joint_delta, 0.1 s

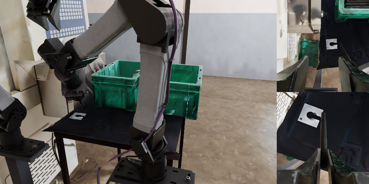R joints 76 84 51 -14 41 34, 182 88 130, 76 33 -56, 41 -91 3, 10. L joints -16 65 98 -76 -12 -10, 232 193 369, 75 -1 -66, -1 -100 0, 45. Camera -418 -317 424, 89 27 -37, 29 -96 -1

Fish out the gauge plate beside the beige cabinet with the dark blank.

R441418516456404408490 L500500500500500500501
